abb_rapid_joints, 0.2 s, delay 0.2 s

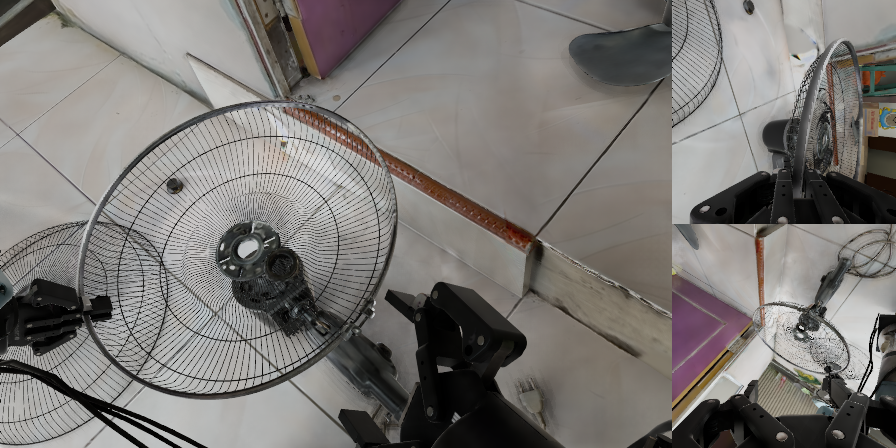R joints 155 -122 147 -175 -110 -27, 126 77 491, 64 60 -48, -75 38 -54, 88. L joints 142 -81 137 -123 -141 -153, 254 507 241, 46 -67 -59, 35 -47 81, 12. Camera -1 4 873, 51 25 -82, 13 -97 -21
T_ROB_R: MoveAbsJ [155.4,-121.6,146.9,-174.6,-109.7,-26.6], vmax, fine, tool0;
T_ROB_R: g_MoveTo 87.6;
T_ROB_L: MoveAbsJ [141.6,-81.3,136.6,-123.2,-140.5,-153.4], vmax, fine, tool0;
T_ROB_L: g_MoveTo 12.4;

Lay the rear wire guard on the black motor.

T_ROB_L: MoveAbsJ [140.8,-73.7,137.8,-133.1,-139.2,-155.5], vmax, fine, tool0;
T_ROB_L: g_MoveTo 0.3;
